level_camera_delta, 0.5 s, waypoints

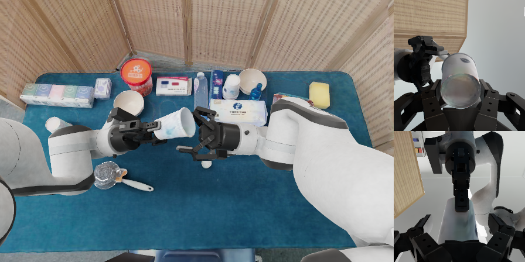R -40 556 216, -95 -30 1, -2 0 -100, 85. L -81 544 214, 87 -50 -1, -50 -87 1, 55. Camera 858, 0 93 36, 100 -1 0

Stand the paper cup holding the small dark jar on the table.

R488482500500500501499 L500500500500500500501
